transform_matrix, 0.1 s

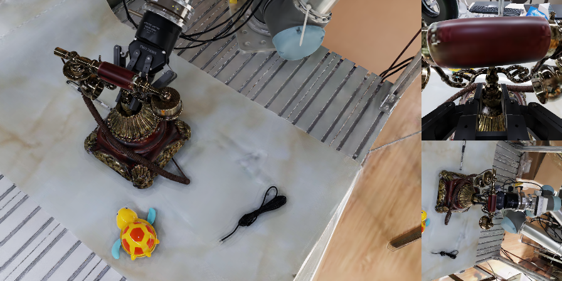R 525 -26 169, 83 10 -55, 12 -99 0, 26. Camera 767 332 750, -40 -27 -87, -60 80 3
matrix: 0.545 0.117 0.830 0.525 0.061 -0.993 0.100 -0.026 0.836 -0.003 -0.549 0.169; gripper: 0.026

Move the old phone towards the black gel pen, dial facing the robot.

matrix: 0.547 0.116 0.829 0.525 0.061 -0.993 0.099 -0.026 0.835 -0.004 -0.550 0.169; gripper: 0.005
